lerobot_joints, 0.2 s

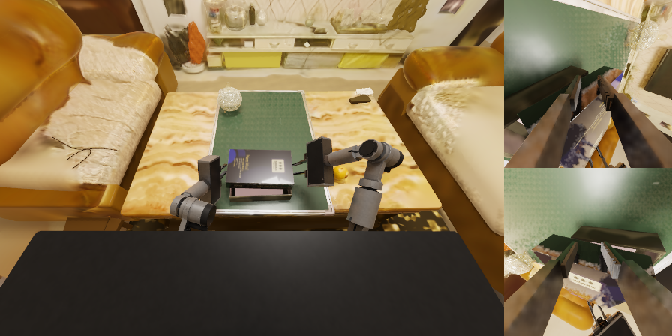R joints 120 -103 -76 -96 8 106 82, 520 -185 93, 34 38 -86, -93 4 -36, 32. L joints -63 -124 133 -115 45 58 -99, 523 106 91, 74 -23 -63, 64 -3 77, 23. Torso joints 321. Base. Camera 146 -1 696, 53 -1 -84, 0 -100 1
{"right_j1.pos": 119.5, "right_j2.pos": -102.6, "right_j3.pos": -75.5, "right_j4.pos": -96.3, "right_j5.pos": 8.0, "right_j6.pos": 105.8, "right_j7.pos": 81.7, "right_grip.pos": 35, "left_j1.pos": -63.1, "left_j2.pos": -124.3, "left_j3.pos": 132.9, "left_j4.pos": -115.1, "left_j5.pos": 45.2, "left_j6.pos": 57.7, "left_j7.pos": -98.9, "left_grip.pos": 25, "t1.pos": 320.7, "forward.pos": 0.0, "left.pos": 0.0, "turn_left.pos": 0.0}

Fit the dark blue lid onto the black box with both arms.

{"right_j1.pos": 119.5, "right_j2.pos": -101.6, "right_j3.pos": -74.8, "right_j4.pos": -96.5, "right_j5.pos": 9.5, "right_j6.pos": 107.2, "right_j7.pos": 79.9, "right_grip.pos": 35, "left_j1.pos": -59.7, "left_j2.pos": -123.7, "left_j3.pos": 137.1, "left_j4.pos": -114.8, "left_j5.pos": 51.4, "left_j6.pos": 56.9, "left_j7.pos": -105.1, "left_grip.pos": 24, "t1.pos": 320.7, "forward.pos": 0.2, "left.pos": 0.2, "turn_left.pos": 0.0}
